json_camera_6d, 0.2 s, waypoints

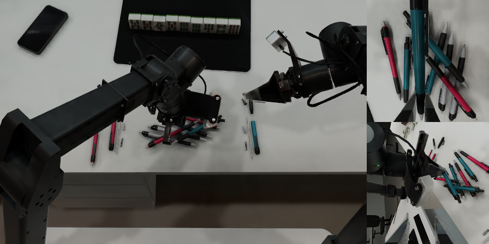R 141 -53 734, -88 24 41, 41 -8 91, 30. L -12 -21 848, 15 22 96, -18 96 -19, 10. Camera 850, 0 -37 -93
{"right": {"position": [0.141, -0.053, 0.734], "rotation": [-0.248, -0.968, 0.029, 0.407, -0.076, 0.910], "gripper": 0.030}, "left": {"position": [-0.012, -0.021, 0.848], "rotation": [0.971, 0.149, -0.185, -0.183, 0.965, -0.188], "gripper": 0.010}}

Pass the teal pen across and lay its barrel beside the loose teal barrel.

{"right": {"position": [0.129, -0.052, 0.739], "rotation": [-0.243, -0.970, 0.026, 0.408, -0.078, 0.910], "gripper": 0.031}, "left": {"position": [-0.008, -0.031, 0.837], "rotation": [0.928, 0.238, -0.288, -0.253, 0.967, -0.017], "gripper": 0.000}}
